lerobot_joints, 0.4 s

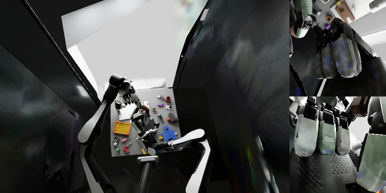R joints -36 -94 55 -155 -76 -32, 449 12 244, 94 -19 -29, -31 -82 -48, 18, tips 48 89 68, 52 49 75, 23 78 2, 36 76 -13, 48 75 -28. L joints -19 -97 109 3 92 8, 458 49 264, -34 -81 -47, 51 25 -82, 37, tips 30 -107 65, 35 -48 72, 9 -85 -1, 27 -83 -16, 40 -82 -29. Camera 74 8 1189, 43 0 -90, -4 -100 -2
{"right_j1.pos": -35.8, "right_j2.pos": -93.5, "right_j3.pos": 55.0, "right_j4.pos": -154.9, "right_j5.pos": -76.4, "right_j6.pos": -31.8, "right_grip.pos": 18, "right_thumb_x.pos": 47.6, "right_thumb_y.pos": 89.2, "right_thumb_z.pos": 67.7, "right_index_x.pos": 52.4, "right_index_y.pos": 48.6, "right_index_z.pos": 74.6, "right_middle_x.pos": 22.7, "right_middle_y.pos": 77.7, "right_middle_z.pos": 1.6, "right_ring_x.pos": 36.1, "right_ring_y.pos": 75.7, "right_ring_z.pos": -13.4, "right_little_x.pos": 48.4, "right_little_y.pos": 74.8, "right_little_z.pos": -28.4, "left_j1.pos": -19.2, "left_j2.pos": -97.1, "left_j3.pos": 109.0, "left_j4.pos": 3.3, "left_j5.pos": 91.9, "left_j6.pos": 8.5, "left_grip.pos": 37, "left_thumb_x.pos": 30.1, "left_thumb_y.pos": -107.1, "left_thumb_z.pos": 65.5, "left_index_x.pos": 34.6, "left_index_y.pos": -48.4, "left_index_z.pos": 71.6, "left_middle_x.pos": 9.4, "left_middle_y.pos": -85.1, "left_middle_z.pos": -1.2, "left_ring_x.pos": 26.6, "left_ring_y.pos": -82.7, "left_ring_z.pos": -16.3, "left_little_x.pos": 39.6, "left_little_y.pos": -81.6, "left_little_z.pos": -28.6}

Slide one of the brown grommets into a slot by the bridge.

{"right_j1.pos": -35.7, "right_j2.pos": -95.0, "right_j3.pos": 55.3, "right_j4.pos": -155.5, "right_j5.pos": -76.9, "right_j6.pos": -32.5, "right_grip.pos": 0, "right_thumb_x.pos": 47.6, "right_thumb_y.pos": 89.1, "right_thumb_z.pos": 67.7, "right_index_x.pos": 52.4, "right_index_y.pos": 48.6, "right_index_z.pos": 74.6, "right_middle_x.pos": 22.7, "right_middle_y.pos": 77.7, "right_middle_z.pos": 1.6, "right_ring_x.pos": 36.1, "right_ring_y.pos": 75.7, "right_ring_z.pos": -13.4, "right_little_x.pos": 48.4, "right_little_y.pos": 74.8, "right_little_z.pos": -28.4, "left_j1.pos": -19.1, "left_j2.pos": -96.4, "left_j3.pos": 108.4, "left_j4.pos": 3.3, "left_j5.pos": 91.6, "left_j6.pos": 8.1, "left_grip.pos": 44, "left_thumb_x.pos": 30.1, "left_thumb_y.pos": -106.7, "left_thumb_z.pos": 65.4, "left_index_x.pos": 34.6, "left_index_y.pos": -48.6, "left_index_z.pos": 71.5, "left_middle_x.pos": 9.4, "left_middle_y.pos": -85.1, "left_middle_z.pos": -1.2, "left_ring_x.pos": 26.6, "left_ring_y.pos": -82.7, "left_ring_z.pos": -16.3, "left_little_x.pos": 39.6, "left_little_y.pos": -81.6, "left_little_z.pos": -28.6}
